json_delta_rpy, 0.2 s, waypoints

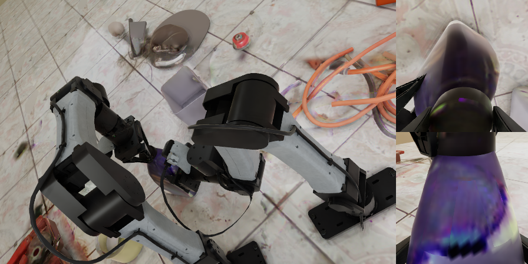R 280 170 106, 67 73 -13, 74 -68 0, 67. L 303 197 181, 0 1 -100, 100 -2 0, 48. Camera -225 -83 708, 67 18 -72, -29 -83 -48

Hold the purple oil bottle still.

{"right": {"rotation": {"roll": 0.2, "pitch": -0.1, "yaw": -0.2}, "grip": 0.53}, "left": {"rotation": {"roll": -0.5, "pitch": 0.2, "yaw": 0.2}, "grip": 0.61}}
